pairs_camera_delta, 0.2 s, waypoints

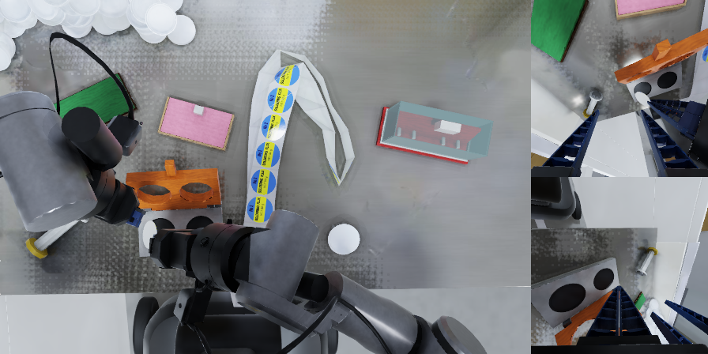R -177 100 749, -68 -1 73, -73 -9 -68, 0. L -241 48 693, -9 20 97, 93 37 1, 73. Camera 839, 4 -6 -100

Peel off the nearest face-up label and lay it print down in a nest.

R: position x=+1 y=+0 z=+15 rotation rx=-0.6 ry=-0.3 rz=-2.5 grip=-1 | L: position x=+0 y=+0 z=+0 rotation rx=+0.0 ry=+0.0 rz=-0.1 grip=+1
